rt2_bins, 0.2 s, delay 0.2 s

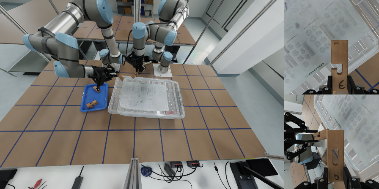R 424 -152 354, -48 68 -55, 38 -40 -83, 28. L 363 16 319, 0 0 -100, -66 -75 0, 28. Camera 870 7 819, -49 7 -87, 2 100 6

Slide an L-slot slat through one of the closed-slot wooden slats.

0 125 133 125 128 129 128 254 128 128 128 128 128 128 255
